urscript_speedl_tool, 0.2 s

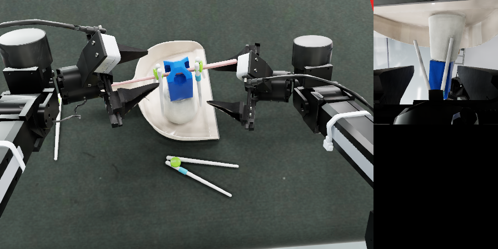R 52 612 298, -97 22 14, -13 5 -99, 71. L -63 517 279, 93 20 32, -32 -1 95, 59. Camera 707, 0 94 33, 100 0 0

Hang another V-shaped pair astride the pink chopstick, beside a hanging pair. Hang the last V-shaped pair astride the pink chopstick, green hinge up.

speedl(in_tool([0.028, 0.008, -0.084, 0.09, 0.10, 0.09]), a=5) # right
rq_move(41) # right
speedl(in_tool([-0.036, 0.006, -0.136, -0.09, 0.00, -0.04]), a=5) # left
rq_move(77) # left
